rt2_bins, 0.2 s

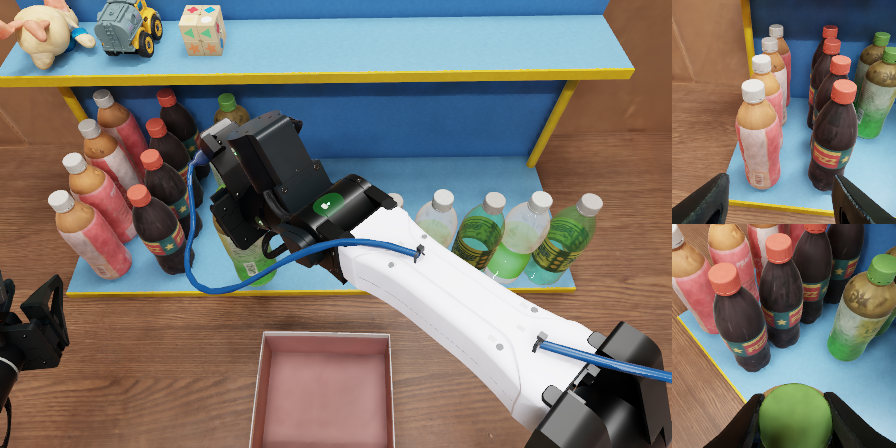R 391 119 270, 55 60 -58, 74 -67 -1, 29. L 261 328 276, 96 8 -28, 8 -100 0, 50. Camera 24 -21 741, 56 0 -83, -2 -100 -1

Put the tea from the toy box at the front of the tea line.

0 158 143 108 128 127 119 255 128 128 128 128 128 128 117
